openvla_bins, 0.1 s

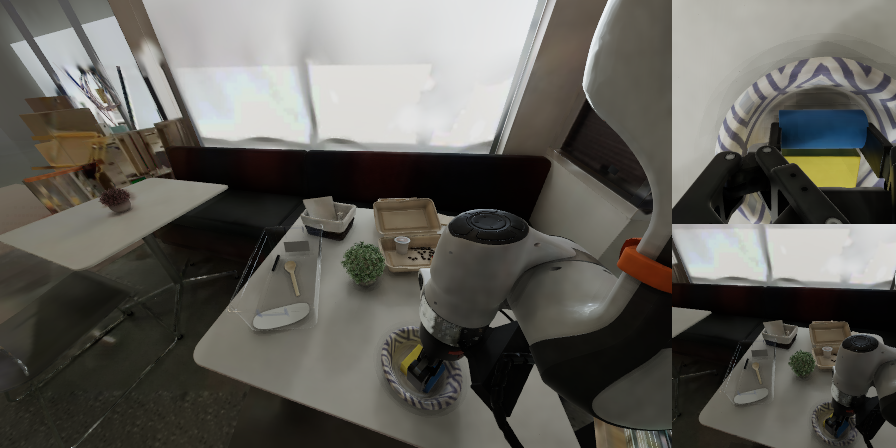R 181 285 425, 6 83 55, -78 38 -49, 60. Camera 518, -7 -83 -56

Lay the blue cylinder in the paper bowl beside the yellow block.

128 128 127 128 128 128 219
